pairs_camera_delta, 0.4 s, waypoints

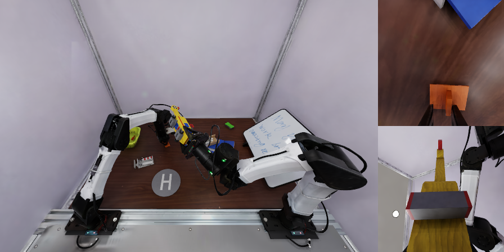R -22 26 513, -64 -67 38, -46 73 51, 44. L -164 113 867, 8 74 67, 47 56 -68, 21. Camera 651, -1 -78 -63

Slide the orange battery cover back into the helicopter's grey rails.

R: grip=-44 | L: position x=+7 y=+3 z=+1 rotation rx=-0.4 ry=+1.0 rz=-0.2 grip=-10
